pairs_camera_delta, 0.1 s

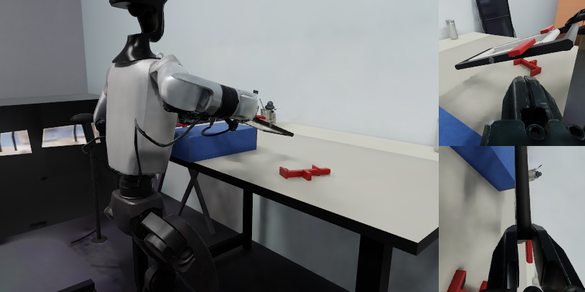R 68 -83 1001, 8 6 99, 28 -96 3, 12. L -24 -91 1140, 93 13 -34, -36 21 -91, 0. Camera 317, 0 -97 -23

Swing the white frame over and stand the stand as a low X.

R: rotation rx=+0.0 ry=+0.0 rz=-0.1 grip=-12 | L: position x=+7 y=+2 z=-3 rotation rx=-0.2 ry=-0.1 rz=+0.2
